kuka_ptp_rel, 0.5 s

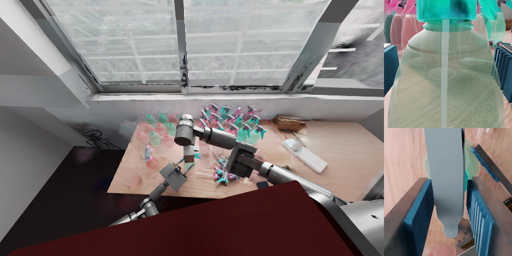R joints 152 -114 29 63 46 -110 -11, 319 -47 173, 1 0 -100, -99 12 -1, 24. L joints -79 -90 149 -65 -6 -32 15, 314 -40 99, 57 -82 0, -82 -57 0, 63. Torso joints 194. Base. Head -11 51. Camera 60 -15 754, 61 -12 -78, -20 -98 0

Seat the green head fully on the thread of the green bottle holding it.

R: PTP_REL {A1 -1.45, A2 -1.55, A3 2.73, A4 -0.97, A5 -3.96, A6 -1.42, A7 53.31}
R: GRIP(22.4)
L: GRIP(57.2)
